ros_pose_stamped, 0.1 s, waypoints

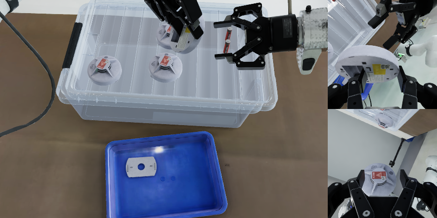R 481 -66 388, 3 97 -25, -93 -7 -37, 70. L 459 -3 435, -22 -55 -81, -61 -57 55, 54. Camera 1 13 910, 50 4 -87, 7 -100 -1
right_pose: {position: {x: 0.4814, y: -0.0662, z: 0.3882}, orientation: {x: -0.651, y: 0.447, z: 0.333, w: 0.515}}
right_gripper: {position: 0.0700}
left_pose: {position: {x: 0.4587, y: -0.0033, z: 0.4346}, orientation: {x: 0.886, y: -0.343, z: -0.005, w: 0.311}}
left_gripper: {position: 0.0538}

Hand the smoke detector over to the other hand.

right_pose: {position: {x: 0.4764, y: -0.0593, z: 0.3917}, orientation: {x: -0.626, y: 0.473, z: 0.375, w: 0.495}}
right_gripper: {position: 0.0698}
left_pose: {position: {x: 0.4480, y: -0.0157, z: 0.4415}, orientation: {x: 0.884, y: -0.324, z: -0.011, w: 0.336}}
left_gripper: {position: 0.0136}
